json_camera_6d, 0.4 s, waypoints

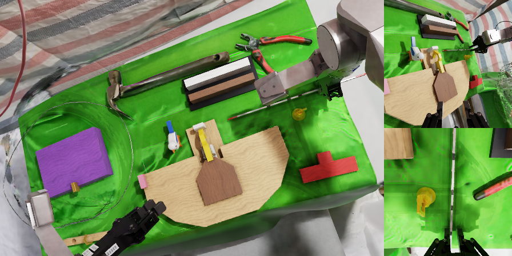R 277 -89 680, 22 15 96, -29 -93 21, 11. L -69 144 573, 69 -53 50, 54 -10 -84, 32. Camera 713, -22 -15 -96
{"right": {"position": [0.277, -0.089, 0.680], "rotation": [-0.931, 0.325, 0.164, -0.289, -0.935, 0.207], "gripper": 0.011}, "left": {"position": [-0.069, 0.144, 0.573], "rotation": [-0.494, -0.843, -0.215, 0.536, -0.100, -0.839], "gripper": 0.032}}

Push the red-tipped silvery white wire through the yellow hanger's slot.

{"right": {"position": [0.279, -0.087, 0.682], "rotation": [-0.931, 0.325, 0.165, -0.289, -0.935, 0.207], "gripper": 0.000}, "left": {"position": [-0.069, 0.144, 0.573], "rotation": [-0.494, -0.843, -0.215, 0.536, -0.100, -0.838], "gripper": 0.032}}
